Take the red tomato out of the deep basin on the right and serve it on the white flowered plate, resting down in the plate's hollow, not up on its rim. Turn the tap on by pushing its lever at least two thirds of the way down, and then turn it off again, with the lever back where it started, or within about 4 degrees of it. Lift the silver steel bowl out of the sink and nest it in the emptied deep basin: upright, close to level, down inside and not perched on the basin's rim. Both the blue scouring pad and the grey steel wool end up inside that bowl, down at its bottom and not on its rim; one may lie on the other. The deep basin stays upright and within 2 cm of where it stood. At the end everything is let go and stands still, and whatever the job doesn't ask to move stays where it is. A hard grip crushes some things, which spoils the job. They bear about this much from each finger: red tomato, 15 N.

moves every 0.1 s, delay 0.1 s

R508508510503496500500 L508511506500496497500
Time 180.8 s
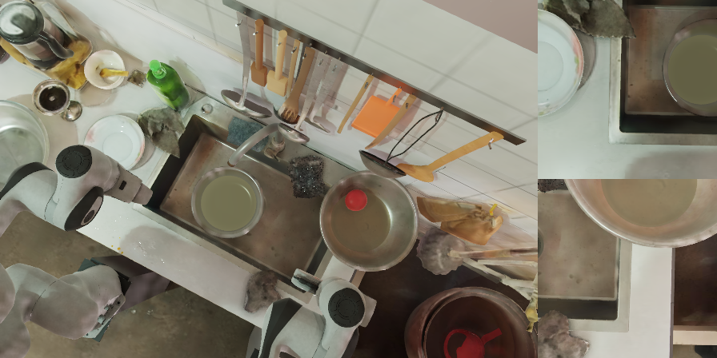C581 R539786222503600501590497457079e488702117 L405787289500600499589500455078e353701187

R516515519505493500500 L516523512500492493500
R523523528507489500500 L523534517499489491500
R519523523505491501500 L519534513497490493500
R520525526505490501500 L521538514497490492500
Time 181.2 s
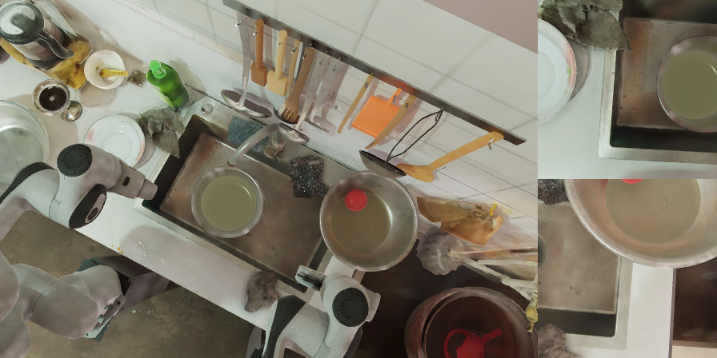C581 R543789226504600506593499462078e490700121 L409790292506600501592495460078e354700191

R522525529506489501500 L524539516497488491500
R525526534508487500500 L527541518497487489500
R520521527506490501500 L521534514497489492500
R521523529506490501500 L521536515497489492500
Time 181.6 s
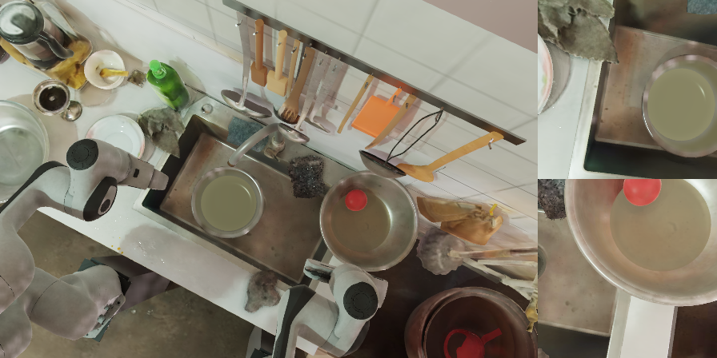C581 R549795233503599513596500472078e497697130 L415800297515599500594486470078e359696202

R522524531507489501500 L523537517498488491500
R525526535509487501500 L527539520498487490500
R520522528506490500500 L522533516498490493500
R522524528506490500500 L523534518498491493500
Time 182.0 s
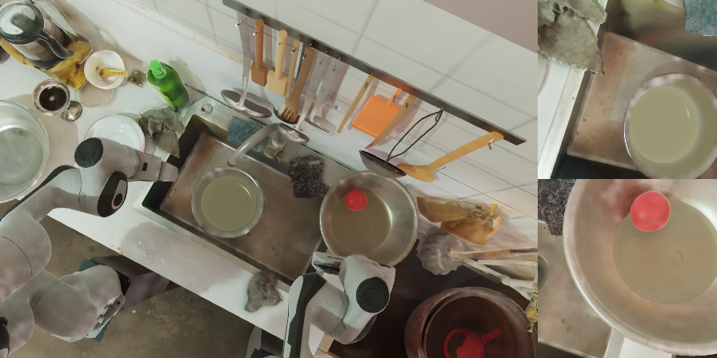C581 R554801241501598521598503482078e504695140 L421809301524597502596477482078e364695213

R523524531507489500500 L525535521498491491500
R526526534508488500500 L528538524499489490500
R523522527506490499500 L522533520499492493500
R524525529506490498500 L523535521499492494500
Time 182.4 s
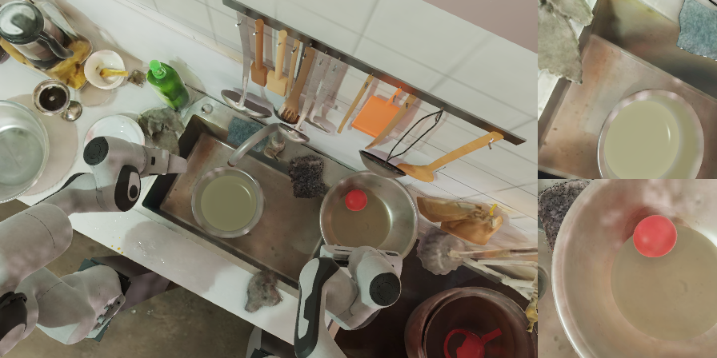C581 R560806248497596528600505492078e509695151 L427817305534594503594466493078e371695224

R524526531507489498500 L527535523499491493500
R526529534508488498500 L531537525500489491500
R523524527505490497500 L525531521500492494500
R522528528505490497500 L527533521500492495500
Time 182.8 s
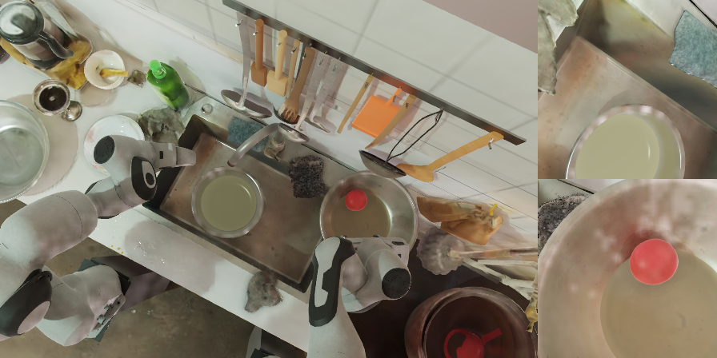C581 R565812256493593535600506503078e513697164 L434825310542591506591458504078e380698234

R520531530506489497500 L530533522500491494500
R519535534508488497500 L535535524500489492500
R515530527506490498500 L528530519500492494500
R513534527506490498500 L529531521500491494500
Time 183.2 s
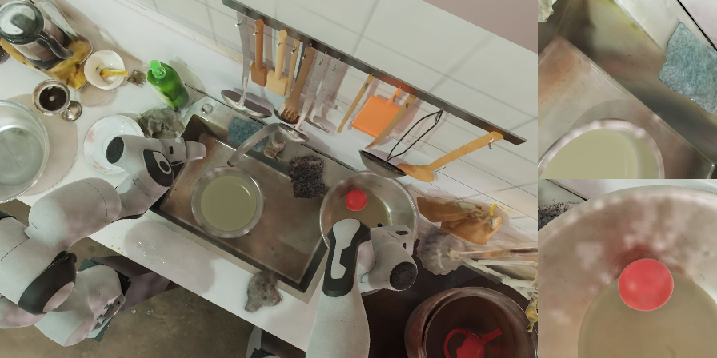C581 R570819263491591541599504513078e516701176 L442831315549587510586450513078e389703243

R511536528507489499500 L531531523500490493500
R509539531508488499500 L535532525501488491500
R508532525506490500500 L528528521501491494500
R505535525505492501500 L529529521500491494500
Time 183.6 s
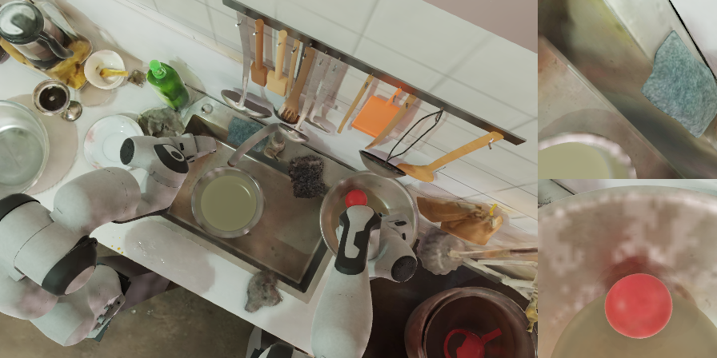C581 R572828270489588546597501523078e519707186 L451838319555582514579443522078e396708251

R502537526504494501500 L531530523500490493500
R500538527504495501500 L534530524500489492500
R500533523503496501500 L529527520500491493500
R502523517502497501500 L527526518500493494500
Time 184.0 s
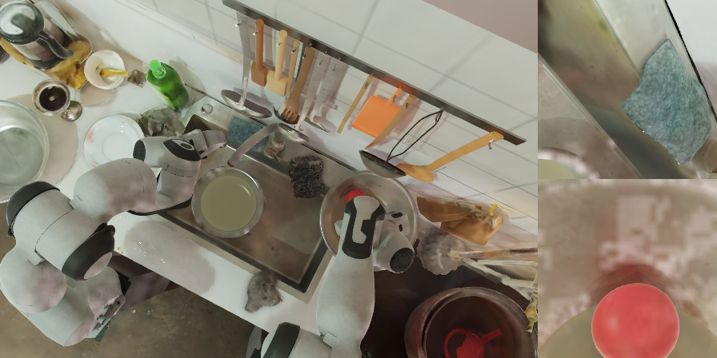C581 R572838276486587548596500528078e523713194 L459844324559578520572438531078e401715257

R503514510 L525524516500494494500
R504506506 L524521514501494494500
R502502504 L522519511501495495500
R501501503 L519517509501496496500
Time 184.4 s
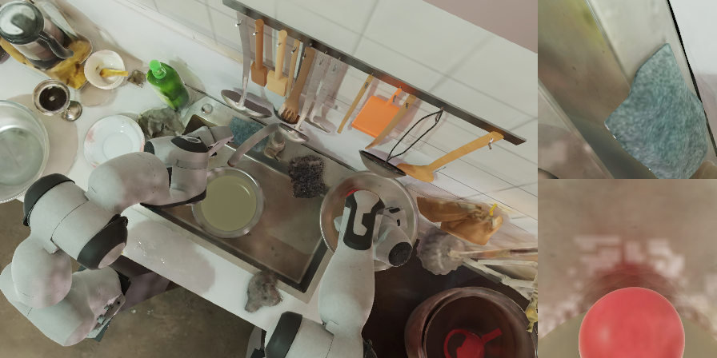C581 R572842279485587547596500529078e525717198 L466849328562575524566434536078e406721261

R500502502 L515514508501497497500
R500502501 L513513508501498497500
R500503501 L511512508501498497500
R500502501 L511512508501498497500
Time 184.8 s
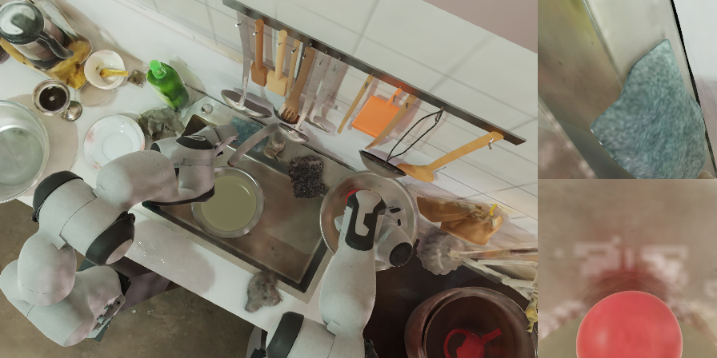C581 R572842280485586549596500530078e525717198 L469851330563573527562432539078e408724263

L511512507501498497500
L509510506
L507509504
L505507503
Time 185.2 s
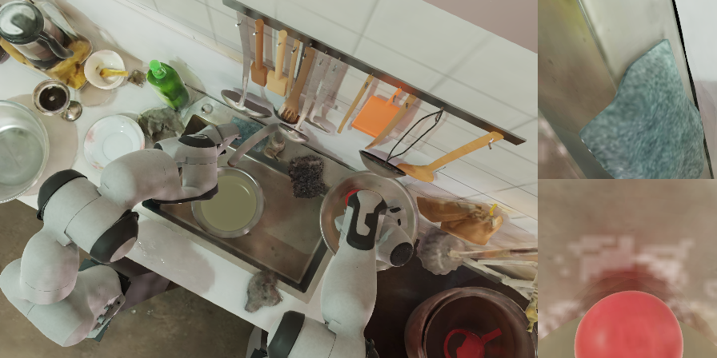C581 R572842280484586549595500530078e526717198 L471853331564572528560431540078e409726264

L503507502
L503506502
L503506502
L503506501
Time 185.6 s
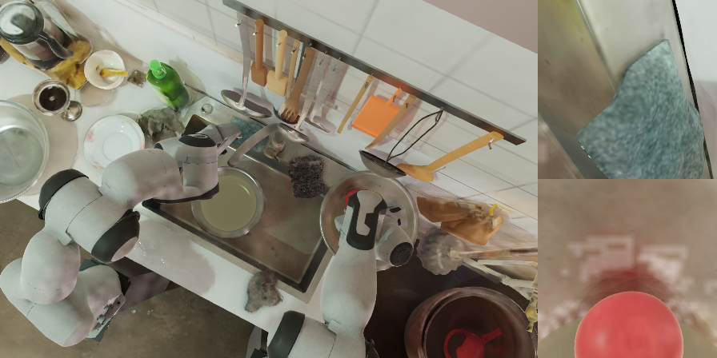C581 R572842280484586549595500530078e526717198 L472853332564571528560430540078e410726264

L502504501
L501502501
hold
hold
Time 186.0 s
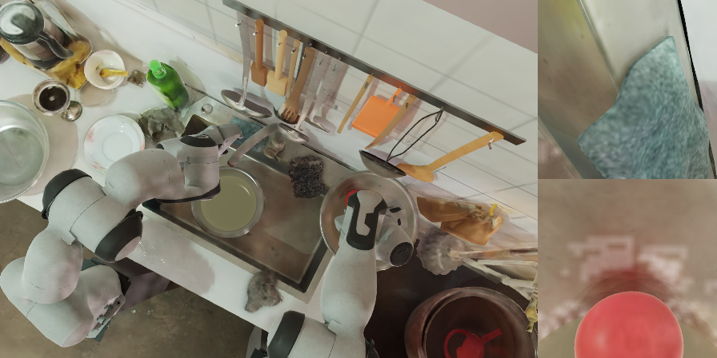C581 R572842280484586549595500530078e526717198 L473855332564571528560430539078e411728265

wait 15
L505507510
L511514522
L514517527
L511525524
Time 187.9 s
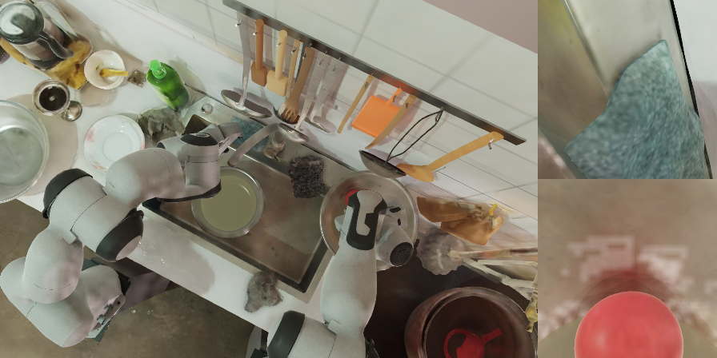C581 R572842280484586549595500530078e526717198 L474855334565570529559429539078e411729265

L507530517
L504530510
L503527507
R500503501 L501519502500500498500
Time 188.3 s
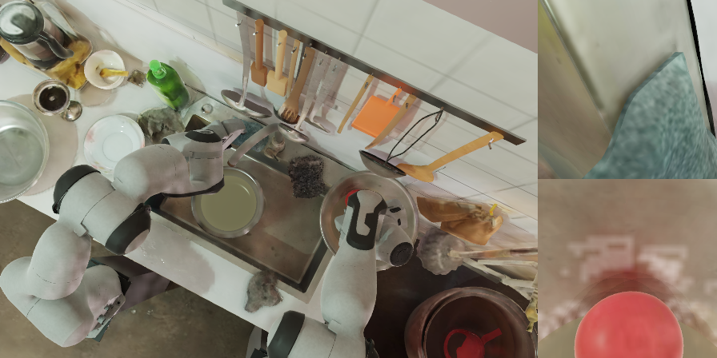C581 R572842280484586549595500530078e526717198 L475861338565571529559430539078e413734268

R500507503 L499513497501500496500
R499513506 L498509494503500494500
R498518509 L496507490504500493500
R498522512 L497502490504500493486
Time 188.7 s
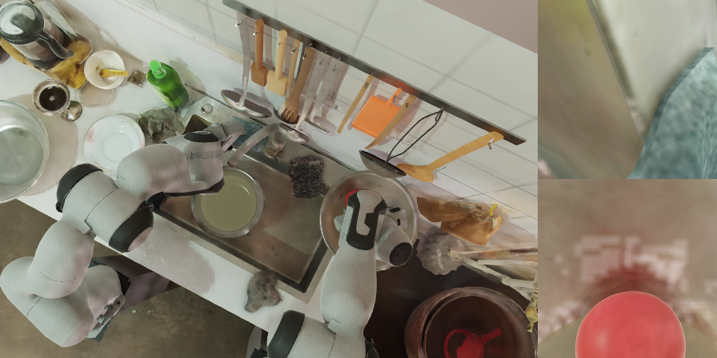C581 R572843280484586549596501529078e526718199 L475864337568567530556426539078e414736269

R498524514 L498498491504500492486
R500524515 L498495492503501493484
R501522515 L497496491503501493492
R502520513 L499492495503501493481
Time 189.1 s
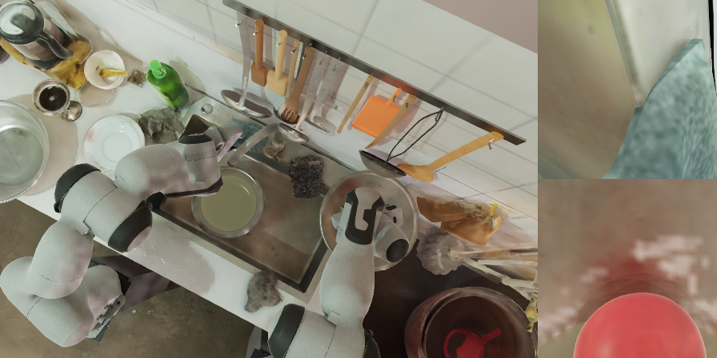C581 R570848282483586548596503529078e526721202 L477862336574559533548420535051e413735269

R502517512501500497500 L497493494503500494493
R503514510501500497500 L498492496503500494482
R502513509500499497500 L498493497502500495493
R502511507500499497500 L498492497502500496468
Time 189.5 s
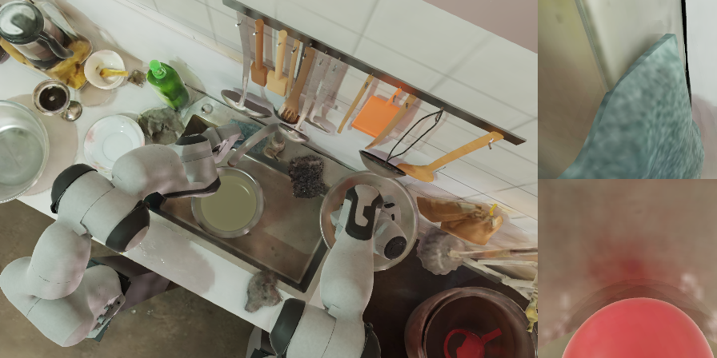C581 R570851284483586549596502529078e527723204 L478860336578552535543415532026e412734269

R502510506 L497491497501500498478
R501509505 L496491496500500500486
R501508505 L495498494499500501489
R501508505 L494503493499500502491
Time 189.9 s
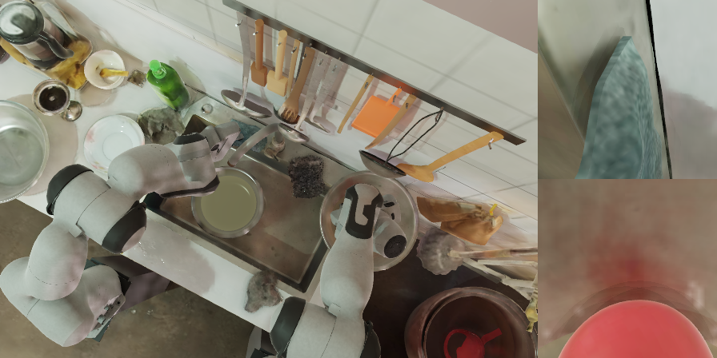C581 R570852285483586549596502529078e527724205 L479855337580549536539413530009e411732268

R501507505 L494505493498500502491
R501507504 L494506493498500502491
R502505502 L494506493
R504502501 L494506493
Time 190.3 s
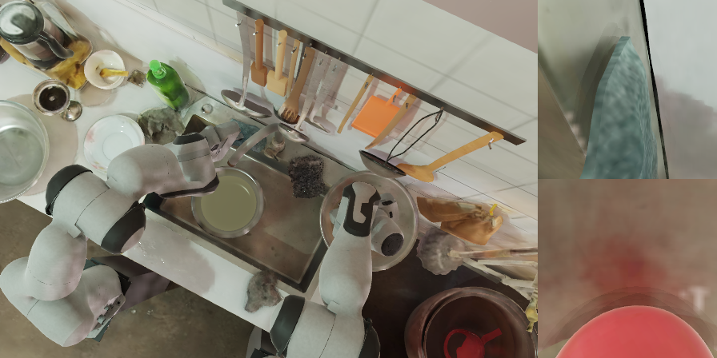C581 R570853286484586548595501530078e527725205 L479855337580548536539413530008e411731268

R504499500 L494507493
R503498500 L495507494
R501497499 L495506495
R499498499 L496506496
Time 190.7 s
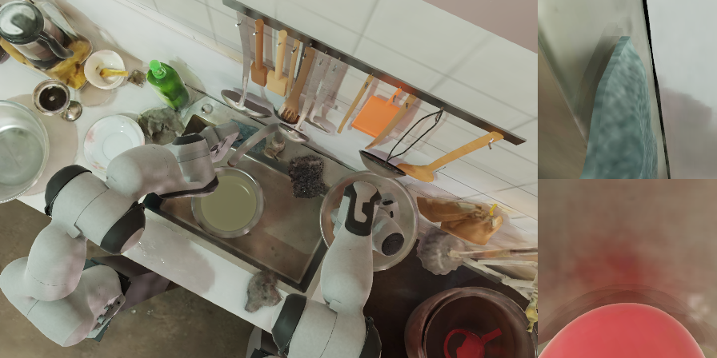C581 R571854286485586549595500530078e528726206 L478855336580549536539413531008e411731268

R498498499 L496506496
R498498499 L497506496
R498498499 L497506496
R499498499 L497506497
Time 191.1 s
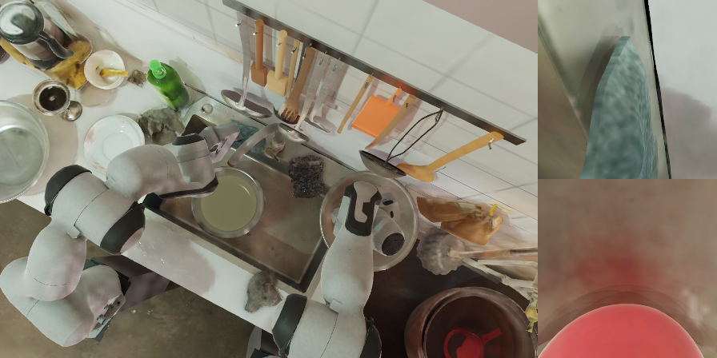C581 R571854286485586549595500530078e528726206 L478855336580549536540413531008e410731268

R499498499 L497506497
R499498499 L497506497
R499498499 L497506497
R499498499 L497506497
R499498499 L497506497
R499498499 L497506497
R499499499 L497506497
R499499498 L497506497
R499500498 L497506497
R499500498 L497506497
L498505497
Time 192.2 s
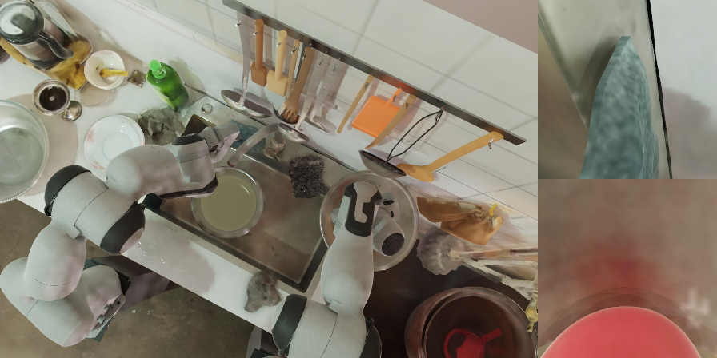C581 R571853286485586549595500530078e528726206 L478855336580549536540414531009e410731268

L498505498
L498505498
L498505498
L498505498
R500500500500500500486 L493497486
R500500500500500500486 L489488475499501503491
L486481467499501504491
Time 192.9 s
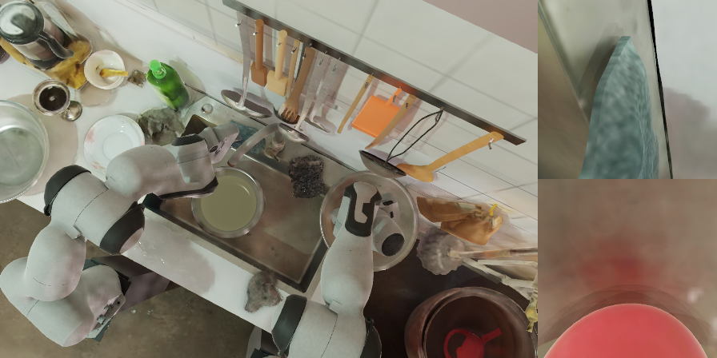C581 R571853286485586549595500530067e528726205 L477855335579549535540414531009e410730267

L488486458498503508491
L491494452498504512491
L495501449497504514492
L499506451497505515495
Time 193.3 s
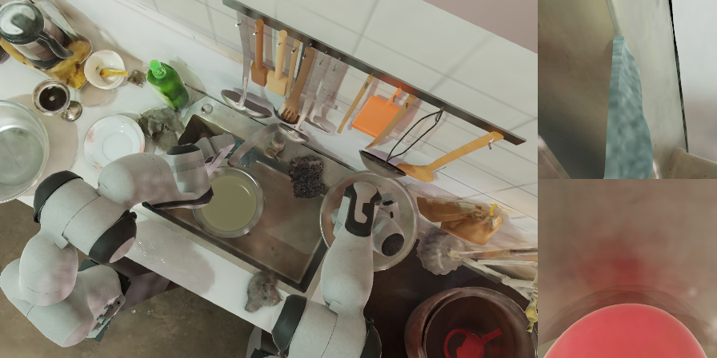C581 R571853286485586549595500530066e528726205 L472854323576557532548419533005e409724263

L500507454498505514495
L501508458498505514495
L500512461499506513495
L500516463500508513495
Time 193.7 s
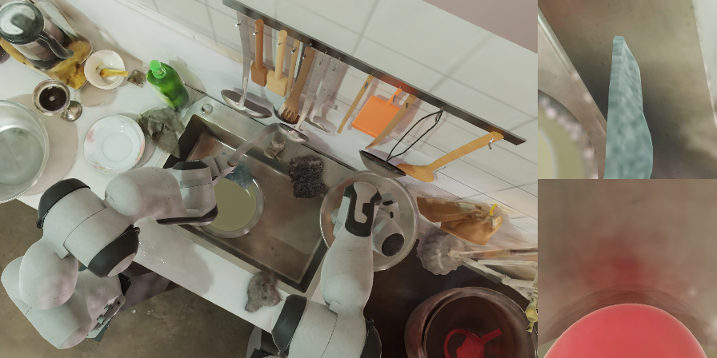C581 R571853286485586549595500530066e528726205 L471859308567570525562429534005e411722257

L500519465500509512495
L500526469500510511495
L501533472500511511495
L502538475501512511495
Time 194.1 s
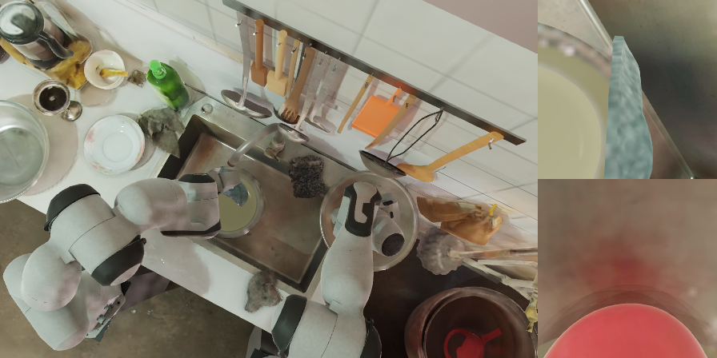C581 R571853286485586549595500530066e528726206 L469865295560578518573438529005e415723254

L505544481501514511495
L509547488501515511495
L512547494501514510495
L513537501501510508495
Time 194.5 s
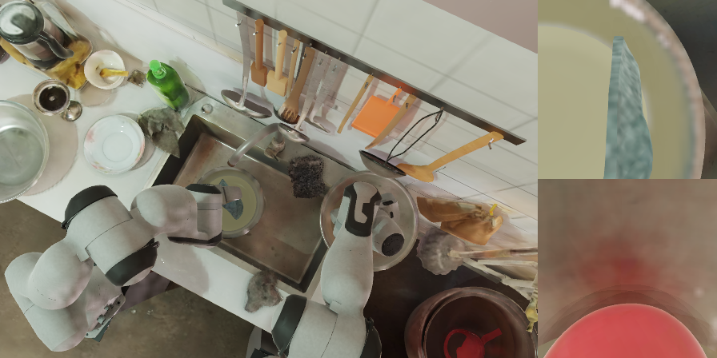C581 R570853286485586549595500530066e528726206 L466876287553584510582446520005e421729255

L515533505501509507495
L515529507501508506495
L516526508501507505495
L516524508501505505495
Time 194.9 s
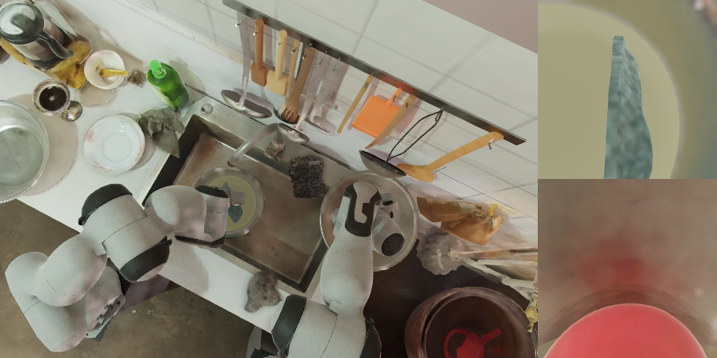C581 R570853286485586549595500530066e528726206 L467885285548588505587452512005e425737256

L515522508500504504495
L515519507500503503495
L514517507500503503495
L514515507500502503495
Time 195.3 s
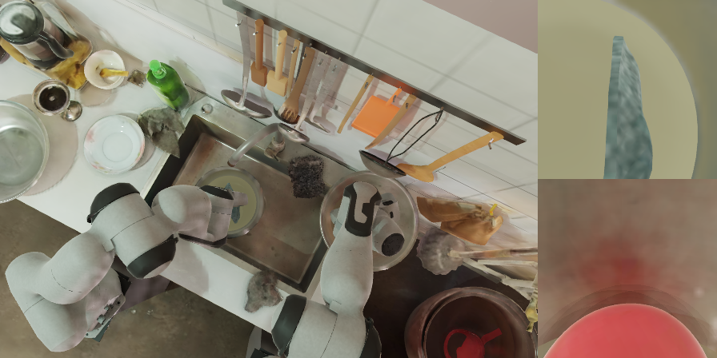C581 R570853286485586549595500530066e528726206 L468890285545589503589455507005e428741257

L513515507500502503495
L513514507500502503495
L512512507
L512510507
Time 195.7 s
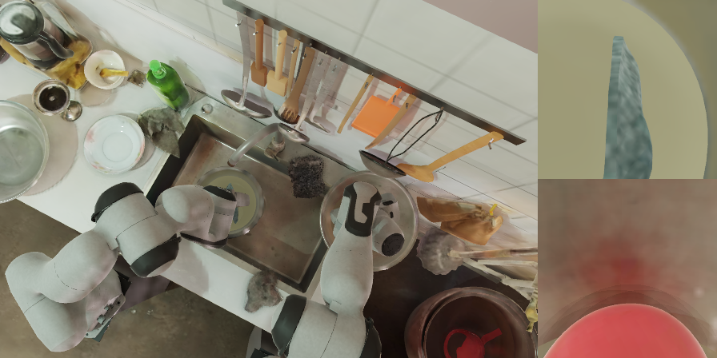C581 R570853286485586549595500530066e528726206 L468892286543590502590457505005e429744258

L511510506
L511509506
L510509506
L510509506
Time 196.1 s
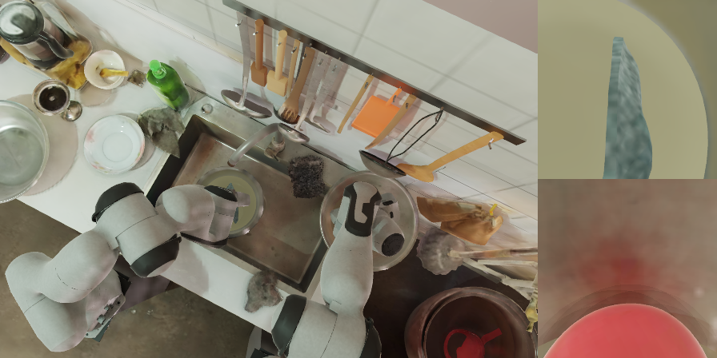C581 R570853286485586549595500530066e528726206 L469892286542591502591458505005e429744258

L510509505
L509509504
L508508504
L508508503
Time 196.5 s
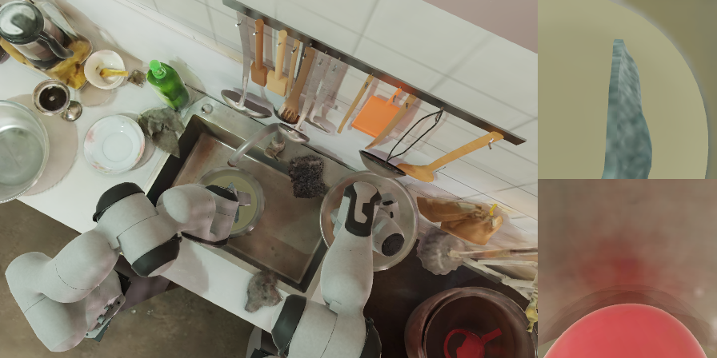C581 R571853286485586549595500530066e528725205 L469892287542591502591458505005e429745258

L507508503
L507508503
R500486497 L510511504
R500471493 L512514505
R500458489 L514517505
R498461489 L513517505
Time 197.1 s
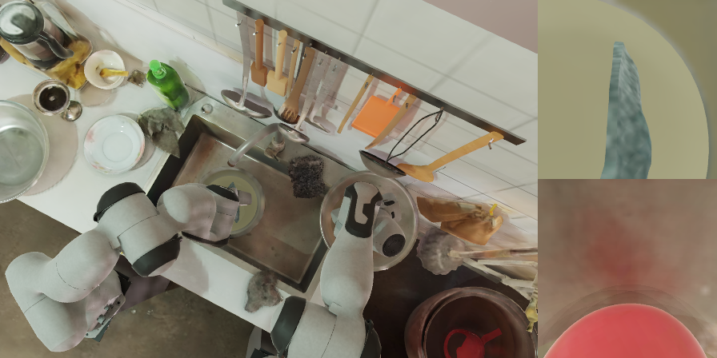C581 R571850286486586549596499530066e527724204 L470893287542591502591458505005e429745258

R496458486 L511515503
R495457484 L509512501
R495454483 L507510500
R495463485 L506509499
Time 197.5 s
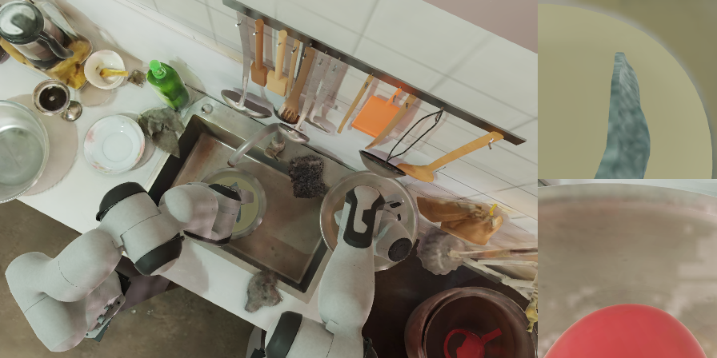C581 R572838283486585550596498529066e524716197 L472894288542591502590458505005e430747259

R493461484 L506509500500500501540
R491460483 L506509500500500501540
R490456483 L506508500500500500533
R491464485 L507505502501500500511
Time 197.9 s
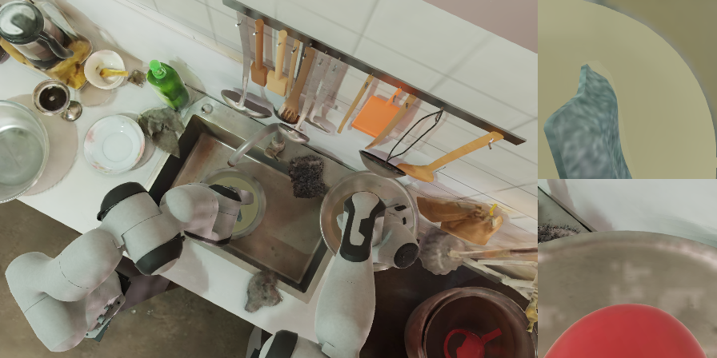C581 R572826280486585550596499529066e521709190 L471895287542591502591458505041e430748259

R480470486497499500500 L504488504
R468476485496499500500 L500472504
R458479485494498499500 L496457503
R466484488495499499500 L495458502
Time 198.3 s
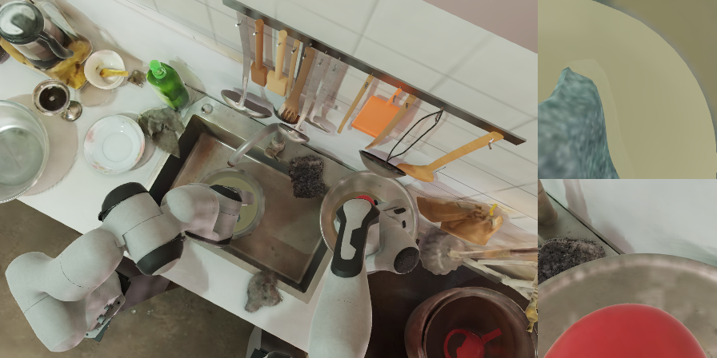C581 R566817277485586549595500530066e517704182 L472895288541591502591459505046e430748258

R465490490496499497500 L490451500499500499532
R464496490496500496500 L485448499498500499532
R459501491495500495500 L481444499498500499518
R466502493496500495500 L482452499
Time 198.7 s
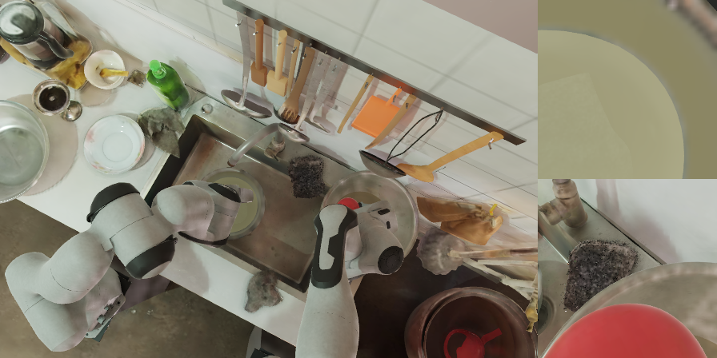C581 R555814275483588545595502532066e513701176 L471885289541591502591459504079e426740257

R464501495496500495500 L478452501498501499500
R463500495496500495500 L475452501497501499500
R458500495496500495500 L471450503496501500500
R466499496498500495500 L474457502497501499500
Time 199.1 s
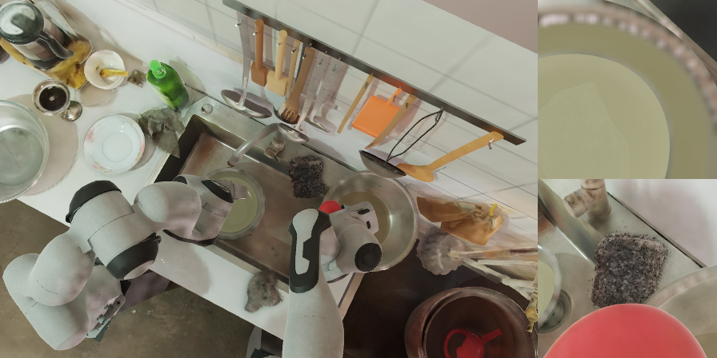C581 R543816273484590541594502533066e510700174 L466874291540591501591460504077e419730257

R464499496498500495500 L472456502497501499500
R463499495498499495500 L470456501496501499500
R458499495497499494500 L468454501495502499500
R466498497498500495500 L473460499495502499500
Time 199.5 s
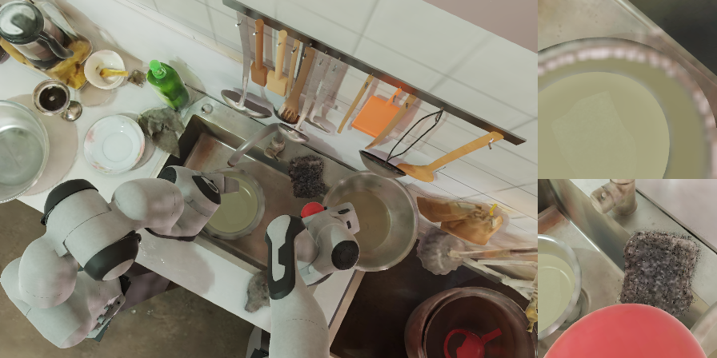C581 R531817272485592537594501534066e507699172 L459864294539592499592461504077e411721257

R464498497498500495500 L471459498495501499500
R463499498498500495500 L469458498495501499500
R458499498498499495500 L466455499495501499500
R465499499500500496500 L470461497495501499500
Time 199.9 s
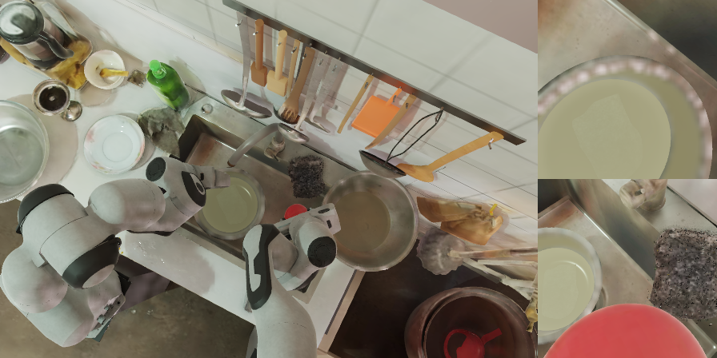C581 R519818271487594533593500536066e505698170 L453855297538592496592462504077e403714253

R463499501500500496500 L467461497495501499500
R462500502500499496500 L465461496495501500500
R457500504500499496500 L461459496496500501500
R465500504501499497500 L467465495496500500500
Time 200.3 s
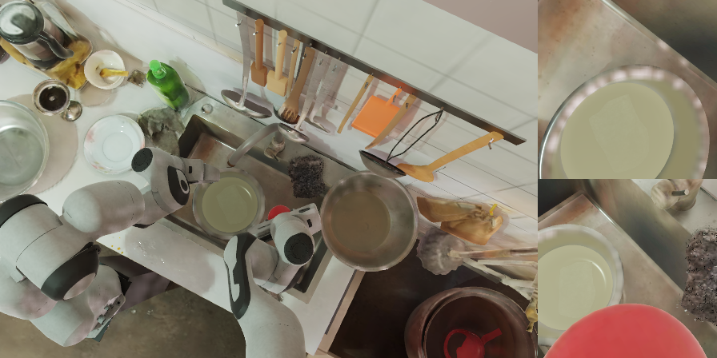C581 R507819270488595530593500537066e503698170 L445846299537593493593463503077e396707248

R463501507501499497500 L465465493496500500500
R462502509502499498500 L463465492497500501500
R457503511502499498500 L459463493497499502500
R464504511 L465468492497499501500
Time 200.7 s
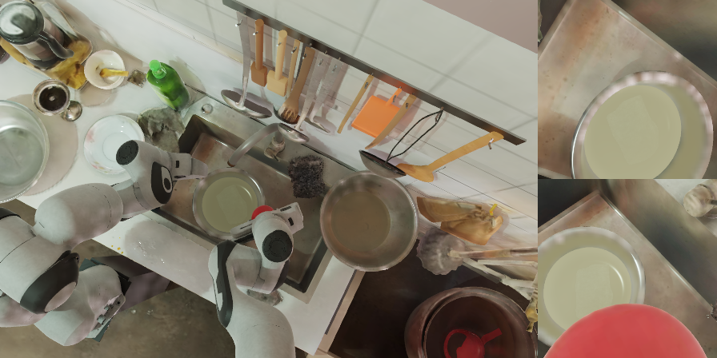C581 R496819270489595528592499538066e501698170 L437838301535594492594466504077e388702242

R462506515 L464468490497499501500
R460508519502499498500 L461468489498499502500
R455509523502498499500 L457467489498499503500
R462508522 L464472489498499502500
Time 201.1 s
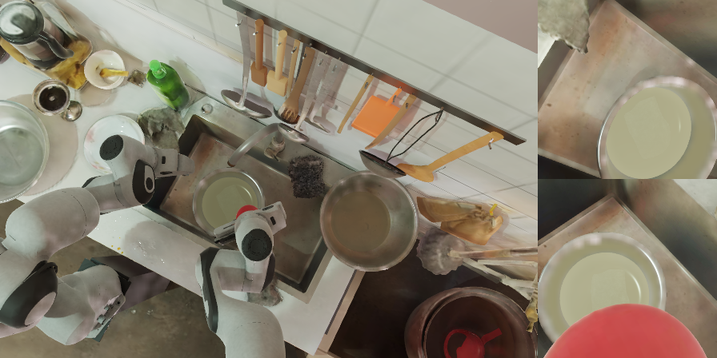C581 R484820271489595528592499540066e499698171 L427831302531595492595469504077e380698235

R461509525503498500500 L462471488498498502500
R460509528503498500500 L461471488499498503500
R455510530504498500500 L457470488499498504500
R461509527504499500500 L464475488499498503500
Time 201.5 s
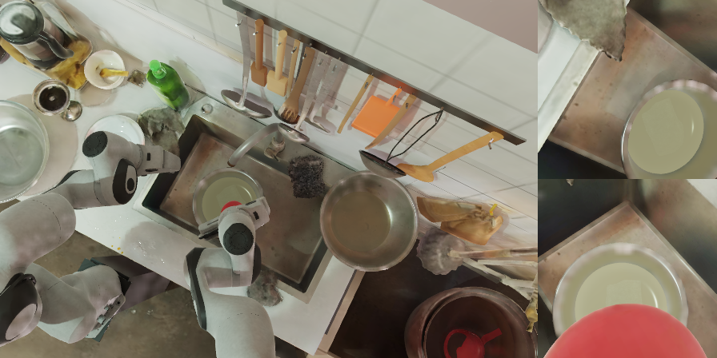C581 R473821274489595528591499542066e496700175 L418824303528596493596473505077e372696228

R460510529504498501500 L462474487499498503500
R459511531504498501500 L461474487499498503500
R456511534505498501500 L457472487499498504500
R463510530504498501500 L464476488499498503500
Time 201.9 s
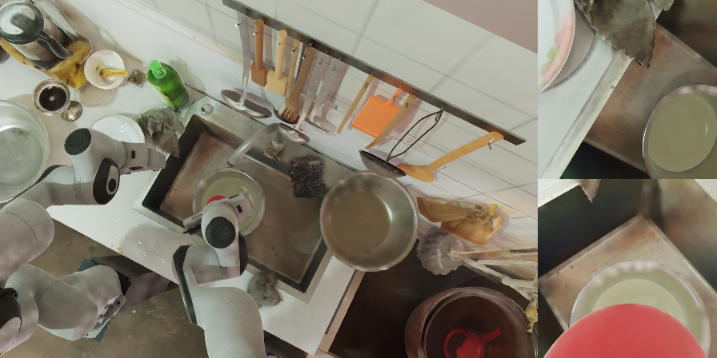C581 R462822278487595529590499544066e493703181 L408817304524597494597477507077e366695220

R461511531505498501500 L463475487500498503500
R460512532505498502500 L462475487500498503500
R456512535505498502500 L458473487500498504500
R463511530504498502500 L464478487499498503500
